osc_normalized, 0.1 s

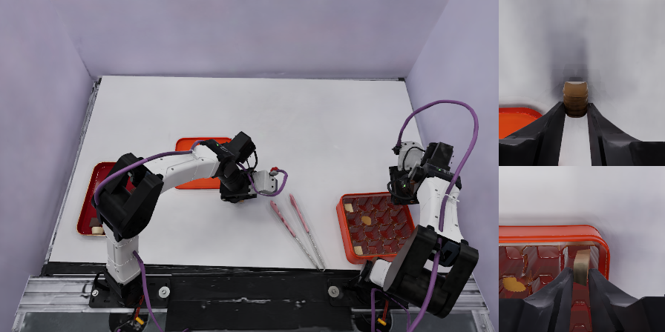R 235 -410 79, 46 -3 -89, 6 -100 6, 14. L 267 36 26, 1 -34 -94, -100 6 -3, 21. Camera -186 -1 951, 52 0 -86, -1 -100 0

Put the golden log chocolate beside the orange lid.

[0.000, 0.000, 0.000, 0.000, 0.000, 0.000, 1.00, 0.000, 0.000, 0.000, 0.000, 0.000, 0.000, 0.70]
